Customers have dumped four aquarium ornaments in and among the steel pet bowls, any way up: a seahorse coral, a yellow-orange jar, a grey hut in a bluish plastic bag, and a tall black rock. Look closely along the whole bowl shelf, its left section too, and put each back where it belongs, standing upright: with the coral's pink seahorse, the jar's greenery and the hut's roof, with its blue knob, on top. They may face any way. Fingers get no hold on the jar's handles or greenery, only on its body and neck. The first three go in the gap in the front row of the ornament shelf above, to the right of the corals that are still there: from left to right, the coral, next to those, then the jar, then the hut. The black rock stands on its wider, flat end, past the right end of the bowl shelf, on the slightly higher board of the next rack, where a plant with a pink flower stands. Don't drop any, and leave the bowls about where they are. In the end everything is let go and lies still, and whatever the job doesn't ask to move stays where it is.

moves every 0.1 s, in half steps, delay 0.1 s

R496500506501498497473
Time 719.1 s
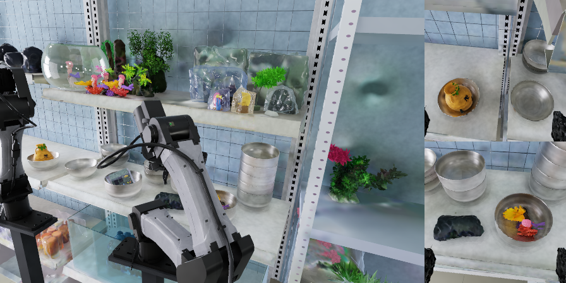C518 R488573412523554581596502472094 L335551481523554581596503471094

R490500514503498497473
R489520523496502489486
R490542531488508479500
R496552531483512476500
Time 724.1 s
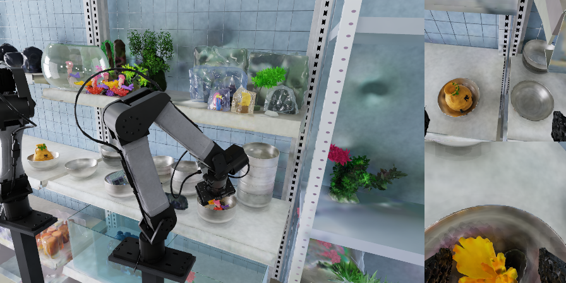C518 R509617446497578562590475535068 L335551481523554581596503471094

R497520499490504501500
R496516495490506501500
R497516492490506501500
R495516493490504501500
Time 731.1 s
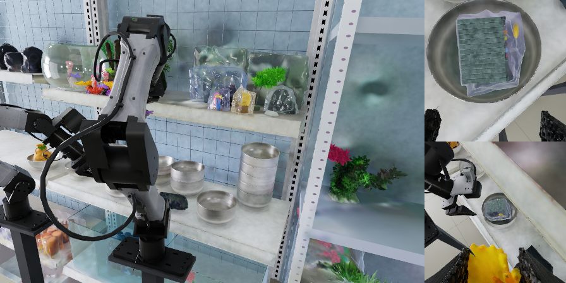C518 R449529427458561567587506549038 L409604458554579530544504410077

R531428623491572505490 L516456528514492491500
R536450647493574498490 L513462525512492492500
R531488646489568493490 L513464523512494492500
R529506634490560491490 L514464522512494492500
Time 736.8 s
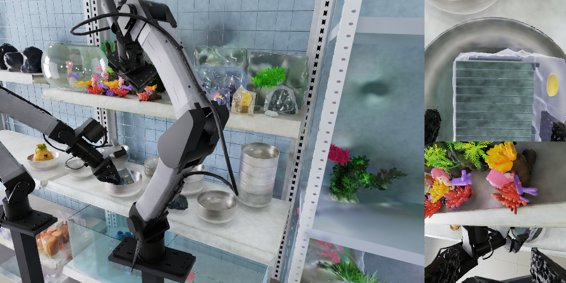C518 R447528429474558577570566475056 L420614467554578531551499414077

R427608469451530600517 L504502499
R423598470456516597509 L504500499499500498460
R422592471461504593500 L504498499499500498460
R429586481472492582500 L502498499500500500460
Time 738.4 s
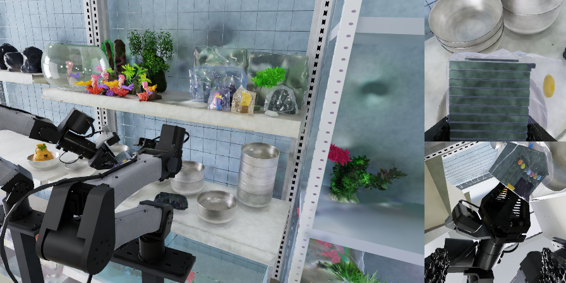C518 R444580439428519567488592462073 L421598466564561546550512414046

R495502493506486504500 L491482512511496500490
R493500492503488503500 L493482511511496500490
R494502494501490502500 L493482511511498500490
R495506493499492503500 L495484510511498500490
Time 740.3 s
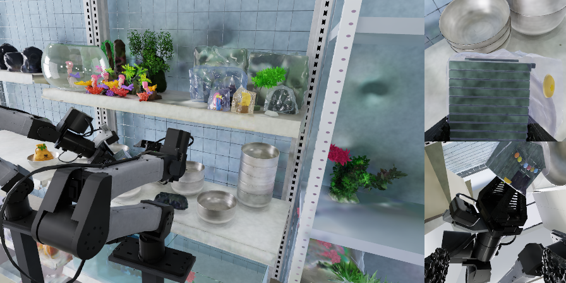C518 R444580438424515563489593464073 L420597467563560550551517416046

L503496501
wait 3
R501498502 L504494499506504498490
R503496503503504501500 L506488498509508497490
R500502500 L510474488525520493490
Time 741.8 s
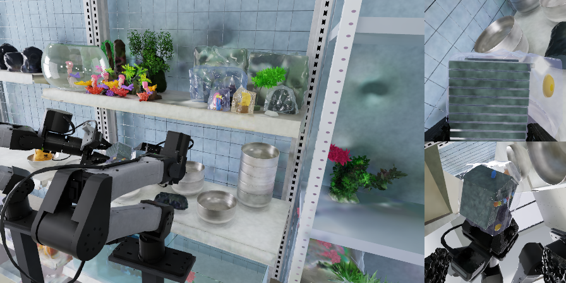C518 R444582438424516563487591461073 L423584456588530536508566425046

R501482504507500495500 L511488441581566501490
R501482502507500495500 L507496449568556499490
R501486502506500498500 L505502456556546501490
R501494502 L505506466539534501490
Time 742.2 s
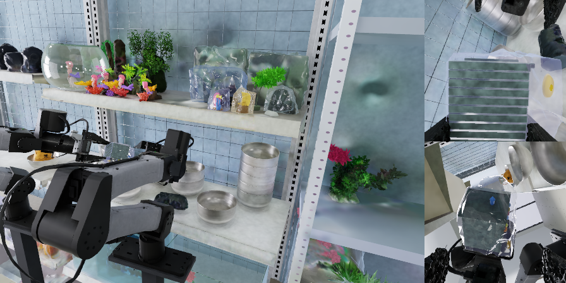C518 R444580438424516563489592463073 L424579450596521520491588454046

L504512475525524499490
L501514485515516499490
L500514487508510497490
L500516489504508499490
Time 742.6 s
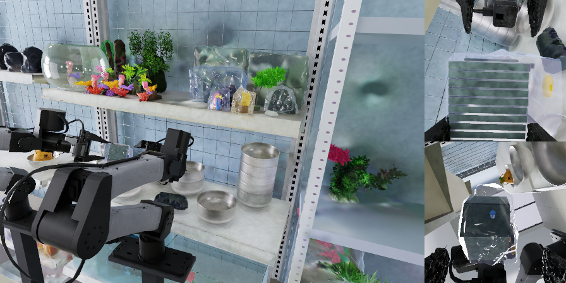C518 R444580438424516563489592463073 L424578448597519517489592463046

L500518489502506499490
L500522489500506500490
L499518492
L500512494
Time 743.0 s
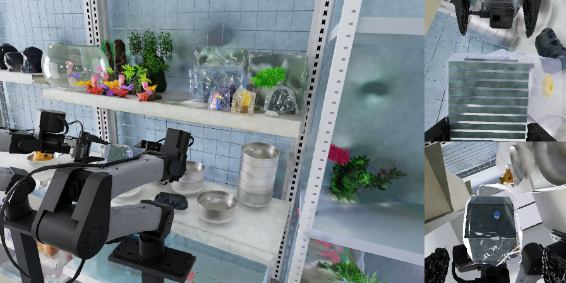C518 R444580438424515563489593464073 L424581447597519515488592463046

L501502497
hold
hold
hold
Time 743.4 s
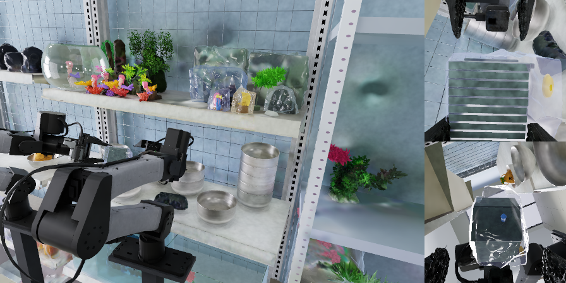C518 R444580439424515563489593464073 L425580447597518514488593464046

L498504501
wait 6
R501498504502502499500
R503492509506504498500
R499492515506504498500
R494496519506504500500
R485502518
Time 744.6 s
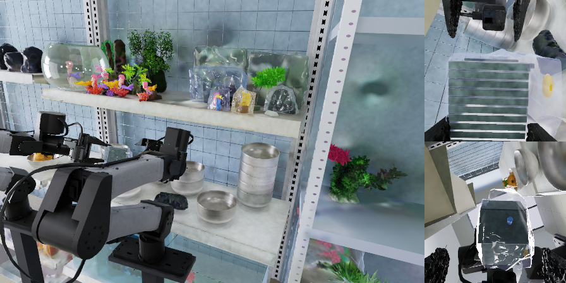C518 R444578440425514565489594467073 L424580447597518514488593464046

R483510519501500504500
R484510521
R487508522
R485506522503502503500
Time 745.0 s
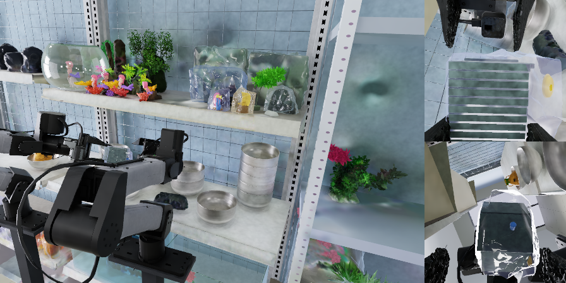C518 R441579442424513564488594467073 L424580447597518514488593464046

R485504522
R482508521
R480506522
R480506520503504501500
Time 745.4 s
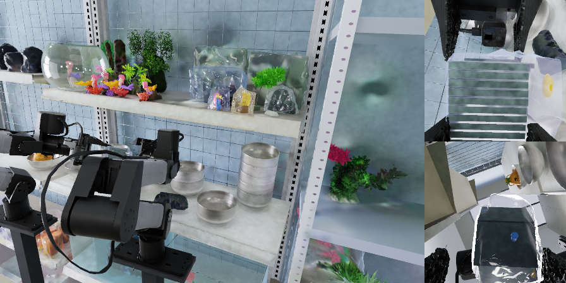C518 R438580445423511563487594467073 L424581447597518514488592464046

R481506519
R486506520
R488504519
R486504520
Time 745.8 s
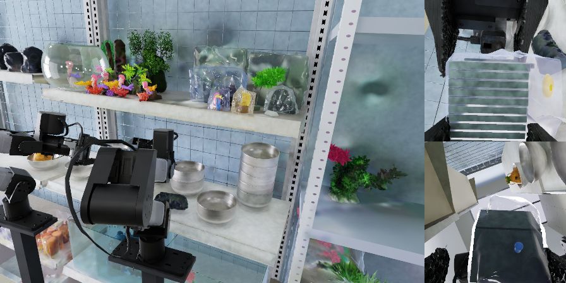C518 R434580447423511563487593467073 L424581447597518514488592463046

R483502519
R481504518502502499500
R481504518502502499500
R483504512500500500500
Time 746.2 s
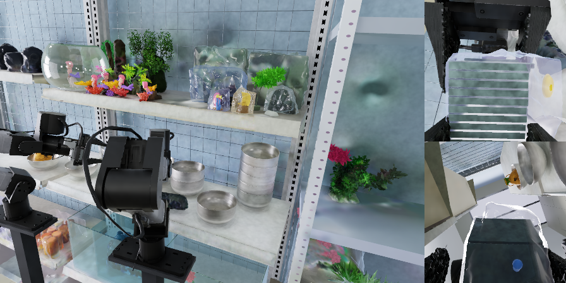C518 R431582450423513562487593464073 L424581447597518514488592463046

R484500508
R489496506
R493492505
R497492503
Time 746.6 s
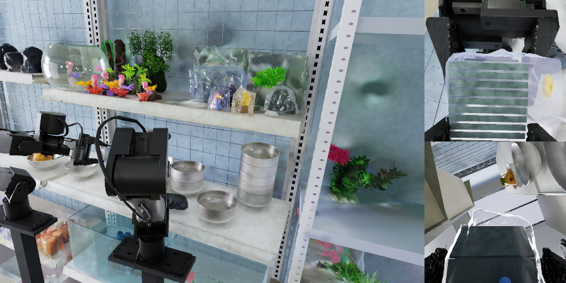C518 R430584450423514562487592463073 L424581447597518514488592463046

R499496503
R498496501
R496496501
hold
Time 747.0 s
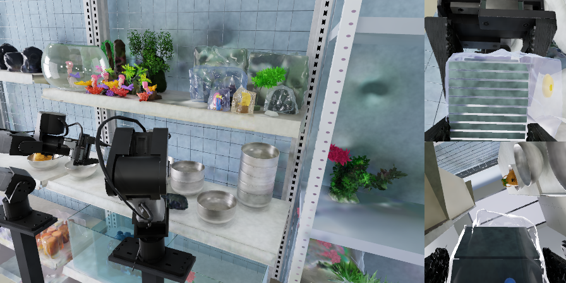C518 R430583450423513562487592464073 L424581447597518514488592463046

hold
R500502500500498500460
R500502500498498501460
R500502500498498501460
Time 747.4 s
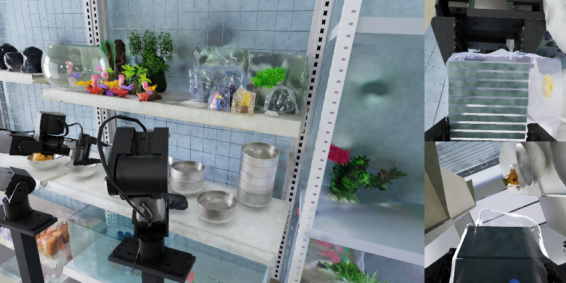C518 R429583451423513562487592464046 L424580447597518514488593464046

R502498499500500500460
R502498499500500500460
R500498500500500500460
hold
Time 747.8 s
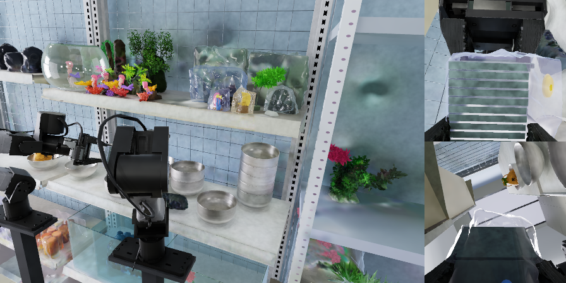C518 R429583451423513562487592464046 L424580447597518514488593464046

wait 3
L501502497498500501520
L501502497498500501520
L500502500498500501518
hold
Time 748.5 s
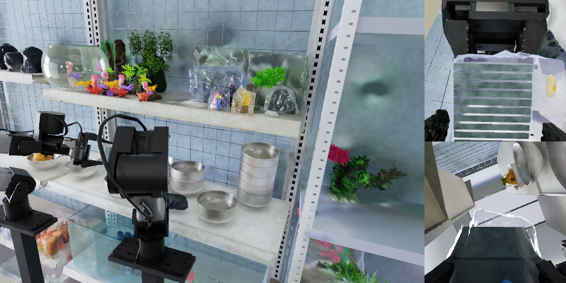C518 R429584450423514562487592463046 L424580447598517514489593465064

R500494500 L501504502
R500494500 L501506502
R501494502 L498510494495502504500
R501494502 L494516489494506506500
R500494500 L486514486494506506500
R500494500 L477508483495508504500
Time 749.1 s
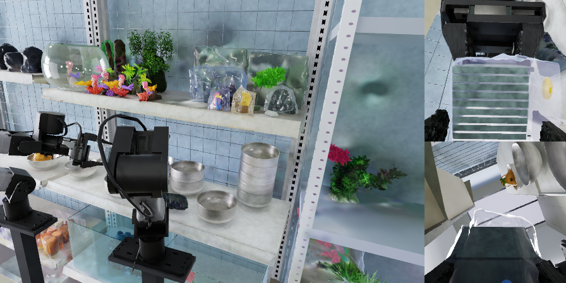C518 R429584450423514562487592463046 L423581446597519512486591461064

R500494500 L469500486499506503500
R500494500 L467498484501506502500
R500496500 L466498476499510503500
R500496500 L465498472499512503500
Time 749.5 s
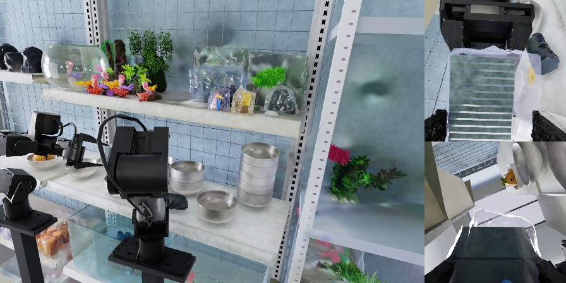C518 R429584450423514562487592463046 L419582445597519512487591460064

R503506497495502498490 L458490460497518499500
R505518496490504497490 L452484449497522497500
R514522485485506493490 L443474476497506491500
R519528476481510488490 L437470503497490486500
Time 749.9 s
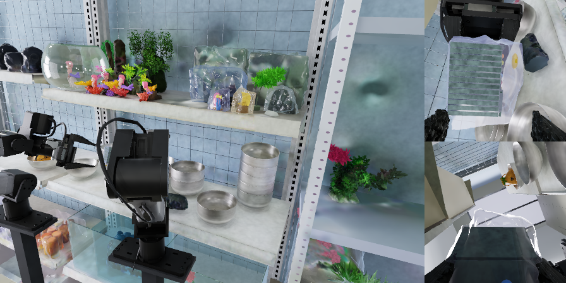C518 R429584449423515562487592462046 L411581444598519511487590458064

R528514465486516484490 L425480546489468481500
R534498460493518481490 L419488571482454479500
R541488455496522478490 L402504593469444473500
R544486452496522476490 L388510602466440470500
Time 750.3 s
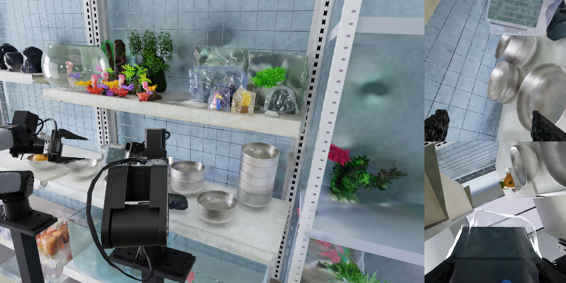C518 R433579443428516567489593466046 L396581459590514540509586449064

R551488446492526471490 L373514601463440467500
R556488442493528469490 L366514595467444467500
R562478435495532462490 L356512590471448466500
R569468431499534456490 L348510586473450467500
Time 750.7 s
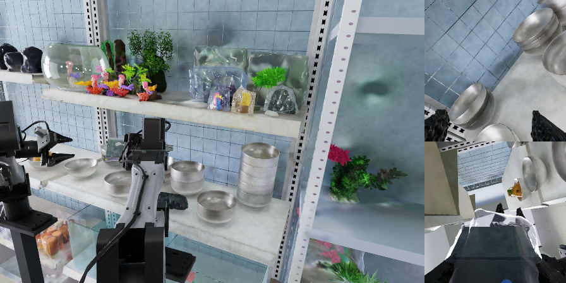C518 R440568433438518577495596474046 L373588475573514567546563438064

R572450434503534448490 L341508583473454465500
R574438439506532440490 L337510580470458464500
R572432453504528428490 L332512577470460464500
R570432471499526420490 L329518574468462463500
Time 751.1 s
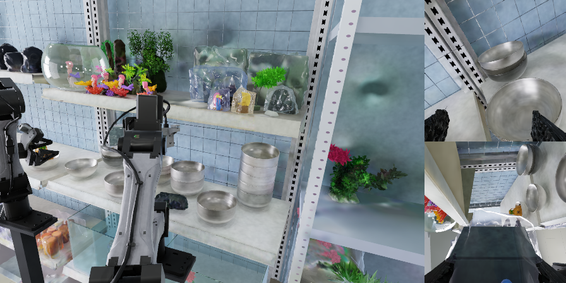C518 R450551421456519588513598485046 L348593488557514581573537442064

R573430491494526411490 L333526573467462461500
R577426500491524405490 L335530572467464461500
R584412514495524398490 L360530567471470466500
R595400528497528391490 L380526562475476471500
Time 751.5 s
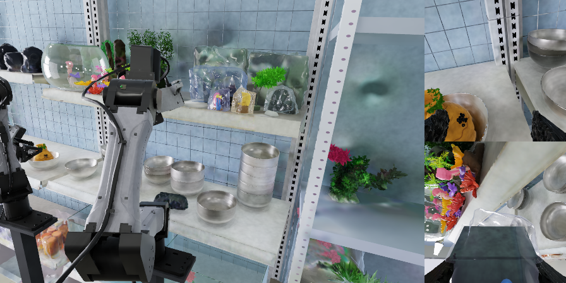C518 R461528419481528594553583486046 L321600500545518587588507453064

R604410552494532388490 L417518547482484479500
R609422571490536384490 L442516534488488485500
R610458588482538390490 L468512518493492492500
R608480595476540392490 L478508510497494497500
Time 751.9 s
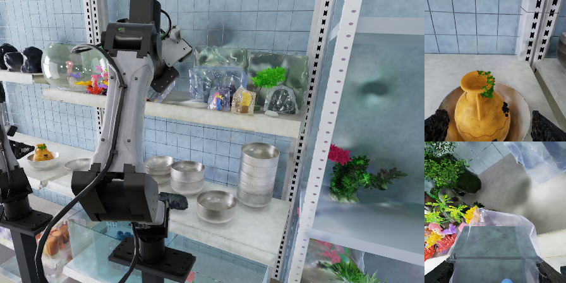C518 R475515428512532594584548474046 L314602504542520588591497458064

R596502589475534407490 L484504508
R584508580478528421490 L486502507
R565516564482522438490 L487504505
R553522553483518453490 L489506504
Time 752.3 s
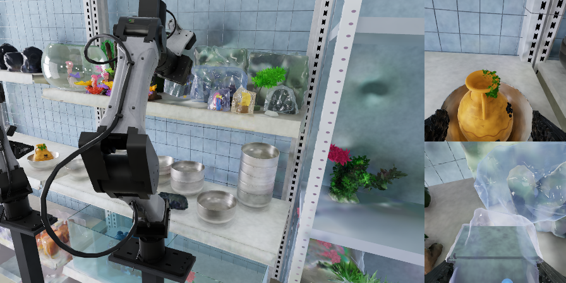C518 R485517438534534588591513460046 L313602505542520589591496458064

R536524542488514466490 L489504504
R527526533492510477490 L491502503
R520528525495508485490 L492498503
R514526516497506491490
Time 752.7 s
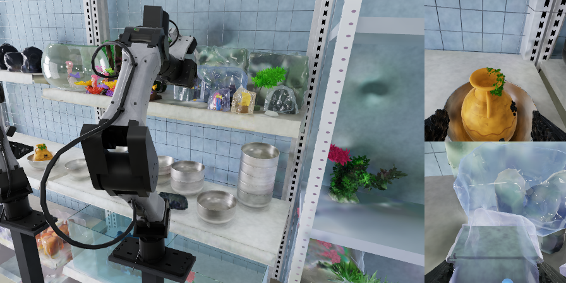C518 R487521442539535585590503457046 L312602505541521589591497459064

R512522510499506492490
R512522509499506492490
R511520507500506494490
R511516507500504494490
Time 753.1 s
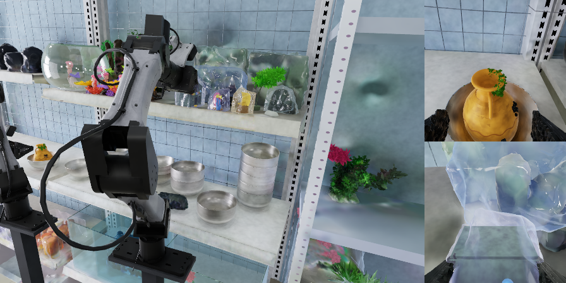C518 R488524442540535585590502456046 L312602506541521589591497459064

R510514509498504494490
R508514510495504493490
R508512510496504495490
R508510510496504495490
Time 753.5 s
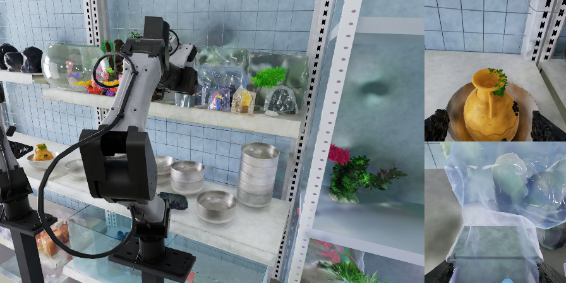C518 R488524442540533585590503456046 L312602505541521589591497459064

R510512509496504495490
R508512510496504495490
R507510508496502495490
R506510504496502495490
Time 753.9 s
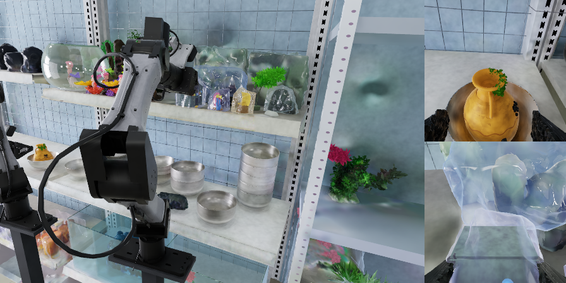C518 R488524442541532585590502456046 L312602505541521589591497459064

R503510503
R503510501
R502510499
R500510500
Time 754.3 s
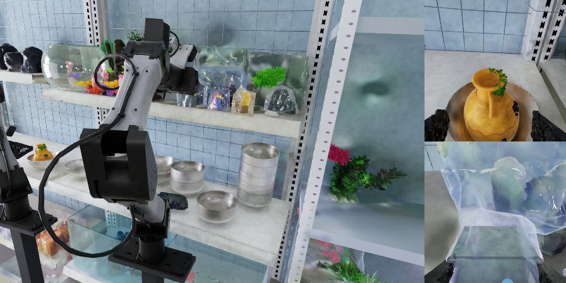C518 R489524443542532585590500455046 L312602505541521589591497459064

R500510500
R500510500
R500510500
R500510500
R500508500
R499508498
R499508498
R499508498
R500508500
R500508500
R500508500
R499508498
R499508498
R500508500496500501516 L503502501500502500500
R499508498496500501516 L503502503503504501500
R504510492494504500515 L500506517506508504500
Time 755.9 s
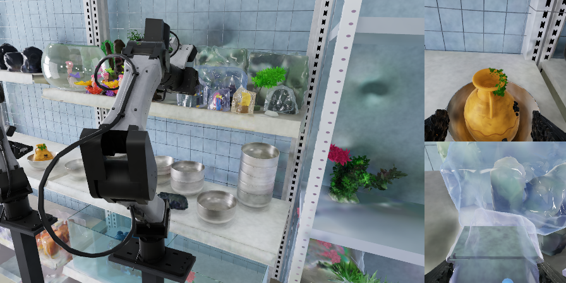C518 R489526442543534584589499455060 L312602506541521589591498459064

R506498487498506501500 L500510530507512508500
R507482472504510499500 L505514543509514507500
R505470460506514500500 L516512551509516507500
R502456446512516498500 L528508549508514505500
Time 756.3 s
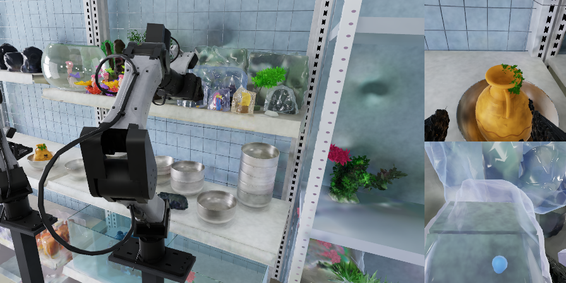C518 R490531440545541579588494453061 L310606510543520588590502456064

R502444435516518498500 L528502543505508502500
R502440440519516500500 L524498538
R503442444520514501500 L521500535
R508452452517514500500 L526510531499500496500
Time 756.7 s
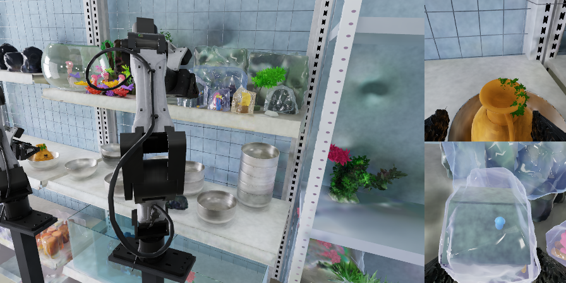C518 R486526433545539581588494454061 L313606517547518587587506452064

R515464459513516500500 L528516526495500493500
R490472478513500512500 L528518518494500494500
R460472495514484527500 L527518511494500494500
R458494479511476549500 L521514505494500494500
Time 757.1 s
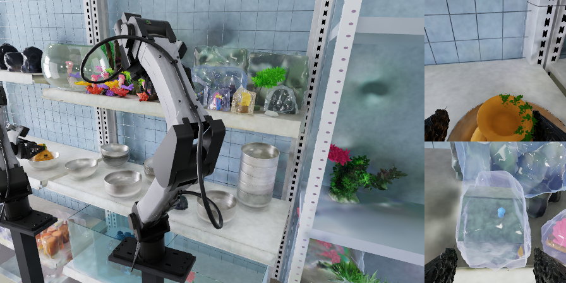C518 R480524430537540584592498461061 L316606521548518586587505451064

R470514458505476568500 L517516500494500494500
R479540442499484581500 L516516498494500494500
R484554431496490589500 L515516499494498494500
R482590438494504589519 L515514499494498494500
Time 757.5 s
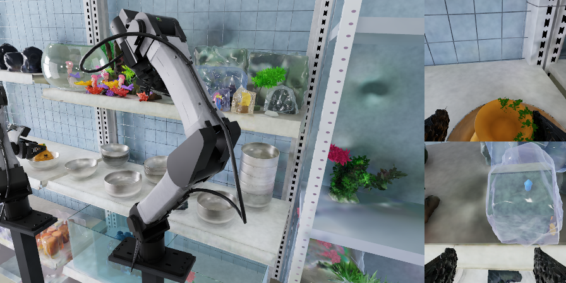C518 R478529424518548586591525467061 L316606521548518586587505451064

R472610451497516592519 L515514499494500496500
R453622483506522593511 L514512497
R452618502515532595500 L510510499
R460612529520544593500 L506508498497500497460
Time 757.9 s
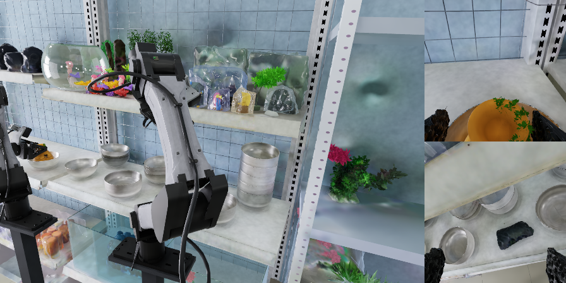C518 R478556416514562577569550447080 L317608521548519585587502450064

R465602551524554589500 L504504499499500498460
R466590582523558581500 L501500497499500498460
R469582603519562576500 L502504495494498496465
R477580614514562567500 L504492492493498492465
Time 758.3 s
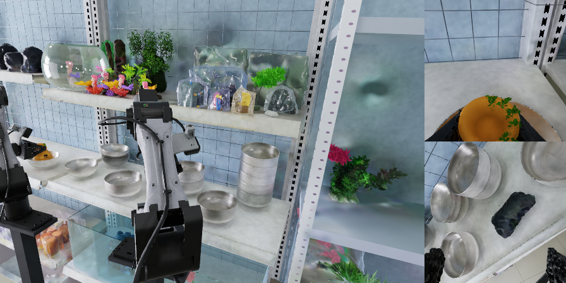C518 R475581422516570569531563429080 L318607521549519585587502450035

R482584621507560561500 L505478490490498491465
R487574605502548548500 L504450488490500491490
R490560584503536539500 L503420486491500493490
R493526564512524528500 L497392491499500498490
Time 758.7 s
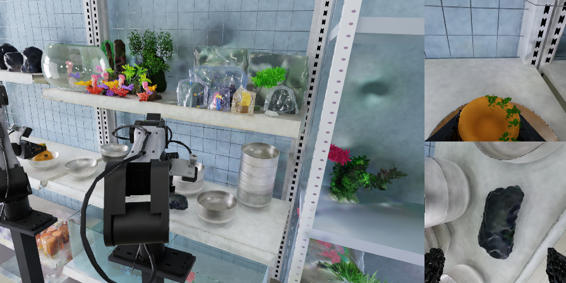C518 R476601433520583553495555416080 L319607519549521584587494451035

R494508549513516519500 L489368498508500505490
R491490539517508513500 L484376504515502512490
R491482533516504509500 L485392505515502514490
R493480528515502507500 L490422501512502510490
